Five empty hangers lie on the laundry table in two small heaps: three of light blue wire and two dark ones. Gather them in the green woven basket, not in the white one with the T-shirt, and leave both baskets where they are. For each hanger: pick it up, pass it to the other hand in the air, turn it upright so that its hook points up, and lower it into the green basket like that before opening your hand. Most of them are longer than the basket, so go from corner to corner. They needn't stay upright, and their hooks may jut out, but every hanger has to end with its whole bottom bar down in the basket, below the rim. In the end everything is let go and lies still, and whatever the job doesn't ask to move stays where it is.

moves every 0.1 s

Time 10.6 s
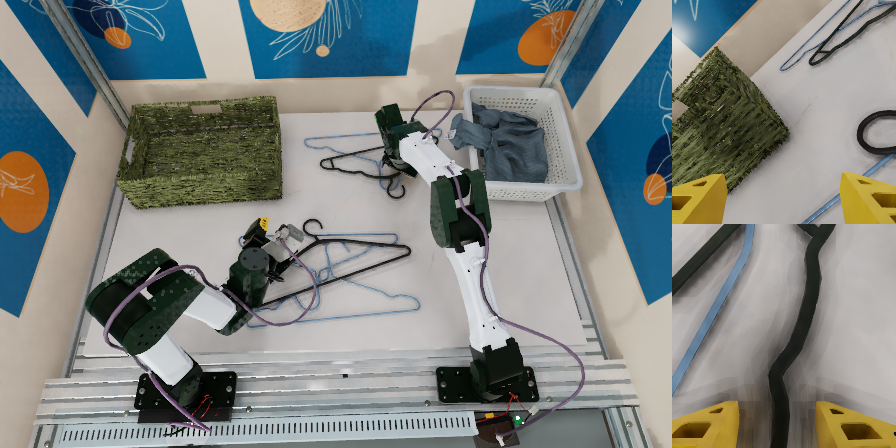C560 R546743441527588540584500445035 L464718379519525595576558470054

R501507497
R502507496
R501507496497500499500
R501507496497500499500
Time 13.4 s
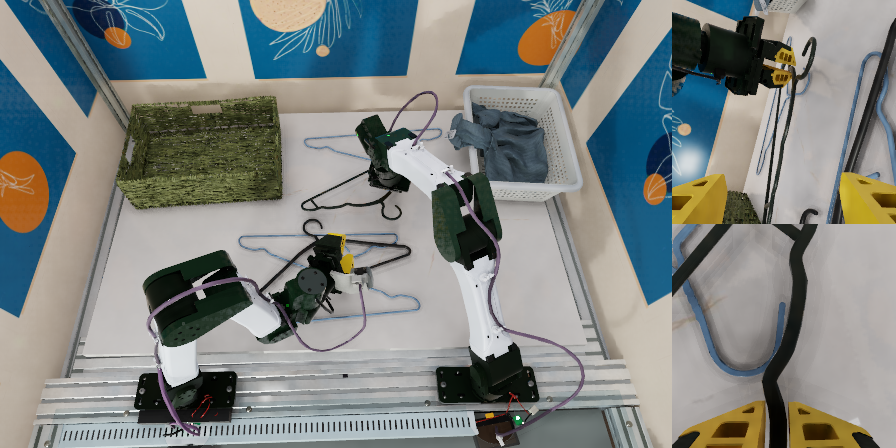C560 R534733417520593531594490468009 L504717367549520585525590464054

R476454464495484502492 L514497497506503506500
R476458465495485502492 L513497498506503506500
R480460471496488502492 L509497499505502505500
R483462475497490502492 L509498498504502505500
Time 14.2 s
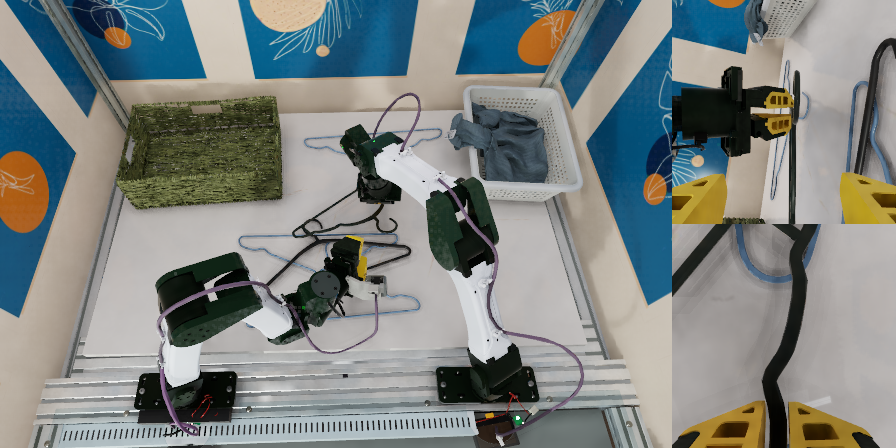C560 R527731405519596521597484484009 L512716365554518582514594470054

R485459487502493505492 L504503499502501504500
R486459488502494505492 L505502499502501504500
R485458489503494505492 L507502498502502504500
R485458489503494505492 L506503498502502504500
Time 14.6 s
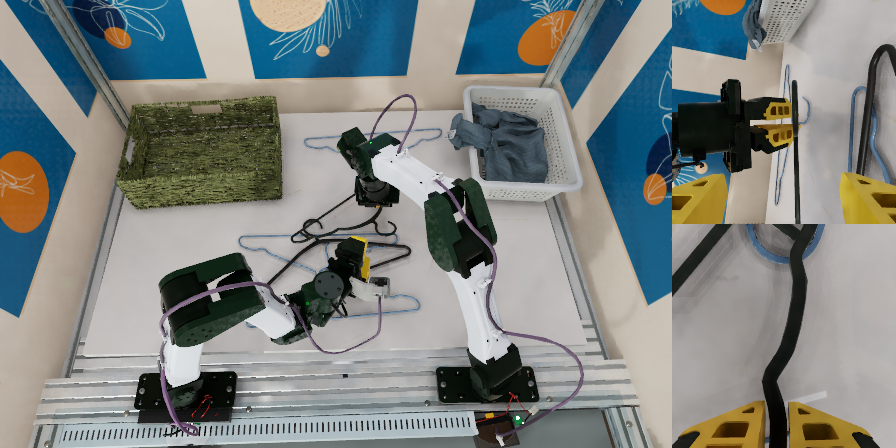C560 R525731402519596518598483486009 L514716364555518582511595472054

R486458491503494505492 L503503499501501503500
R487457494504495505492 L501503499
R489457496505495505492 L500502500
R489457497505496506492 L500502500
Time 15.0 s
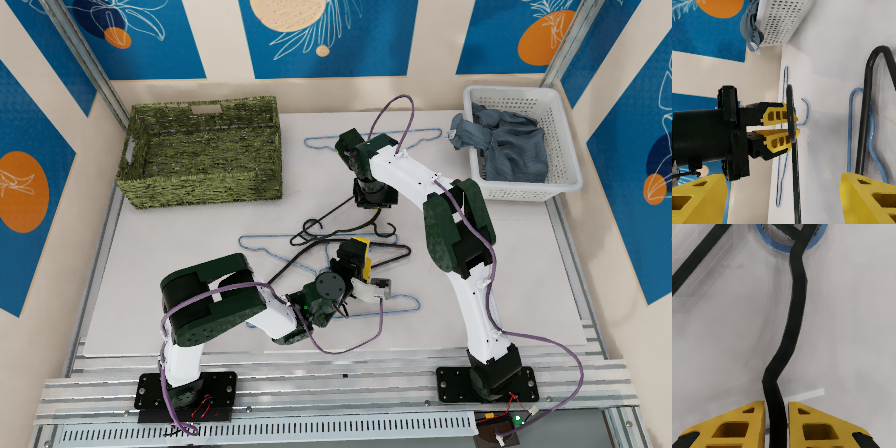C560 R525731401520596517598482488009 L514717364555518581509596472054

R489458497505496506492
R489458497505496506492
R490460498506496505492
R492468499505497504492
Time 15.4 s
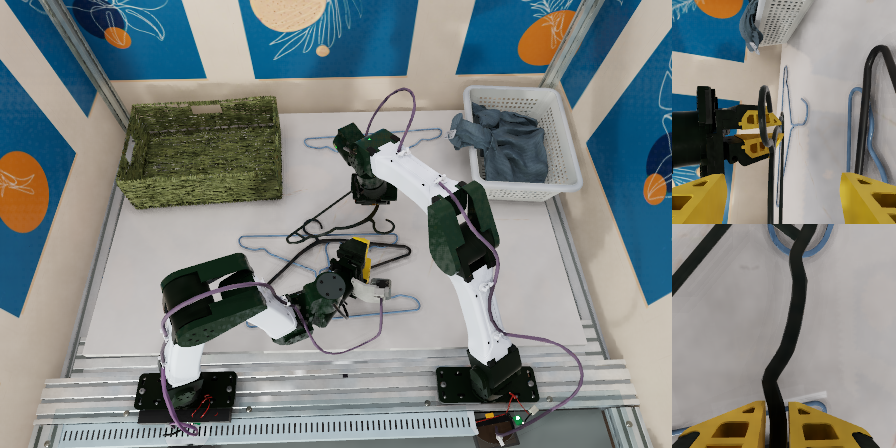C560 R522724401516597521599486490009 L514717364555519581509596472054

R496480499503499503492
R500494500
R502503499
R502505500
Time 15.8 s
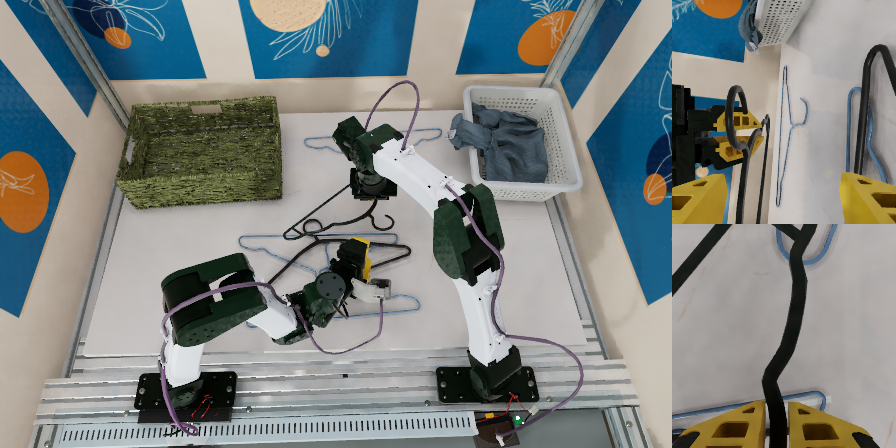C560 R521720401514596523599488491009 L514717364555519581508596472054

R502504500
R502504500
R502504500
R502504500
R501504500
R501504500
R501504500
R500503500
R500502501
R499501502
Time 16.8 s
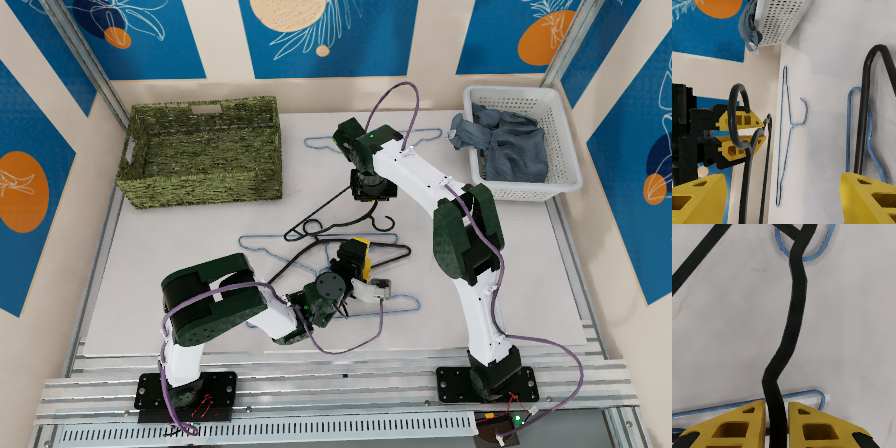C560 R522720400514597522599488491009 L514717364555519581508596472054

R499501502
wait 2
L501489508499496500500
L502477516498492500500
L506474525497490500500
L506473529497488499500
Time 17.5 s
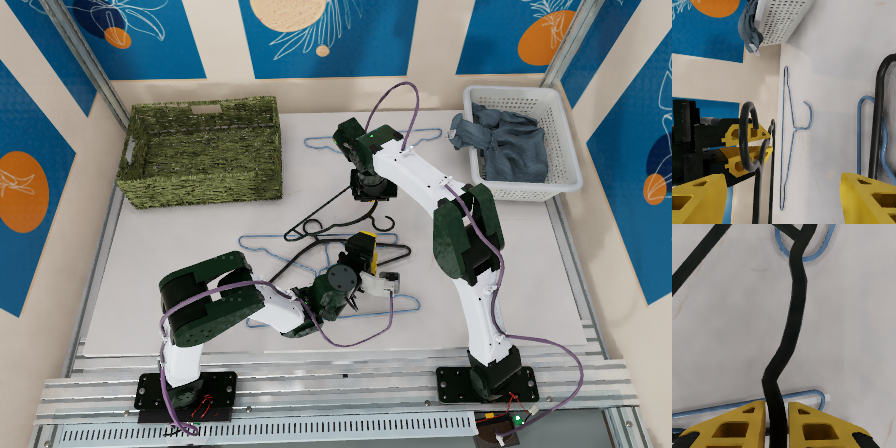C560 R522720400514597522599488491009 L519714367553521582507596471054

L500480523497490499500
L497494521497493500500
L495505519497495502500
L498507519497497501500
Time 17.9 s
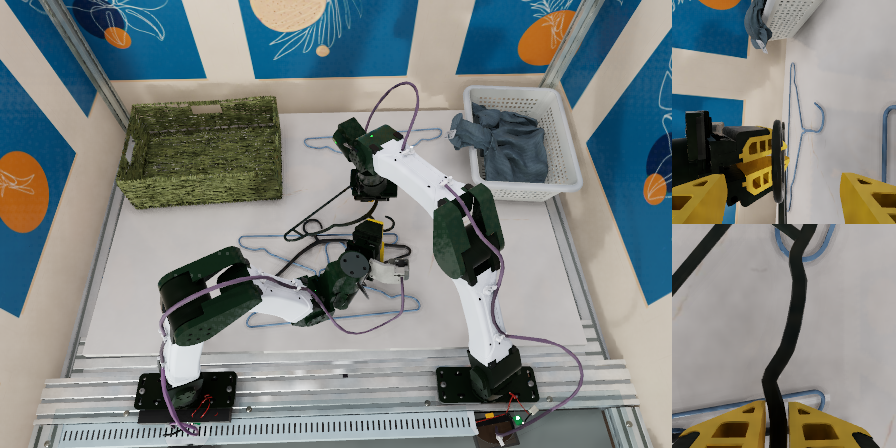C560 R522720400514597522599488491009 L522711372549522584508595471054

L502509516
L502510513497500501500
L501508510
L501502511499500499500
